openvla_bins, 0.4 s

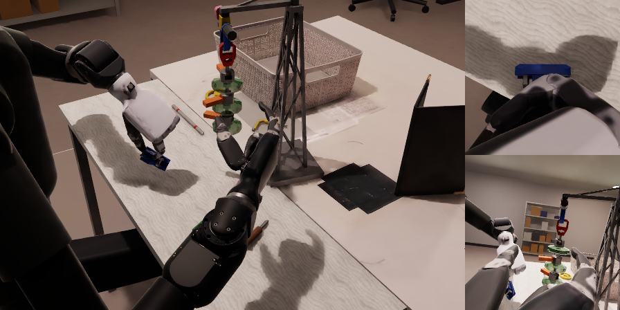R 11 -70 844, -45 -76 47, 89 -37 27, 71, tips 6 78 173, 7 165 178, -12 101 122, -23 102 121, -37 101 123. L -178 -3 1071, -21 79 57, 83 45 -32, 22, tips 29 110 162, 31 157 167, 30 111 106, 50 114 101, 65 118 97. Camera 683, -1 -82 -58

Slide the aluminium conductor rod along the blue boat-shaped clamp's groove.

128 128 128 128 128 128 213 128 128 128 128 128 128 128 128 128 128 128 128 128 128 128 150 142 102 80 104 144 27 128 128 128 128 128 128 128 128 128 128 128 128 128 128 128
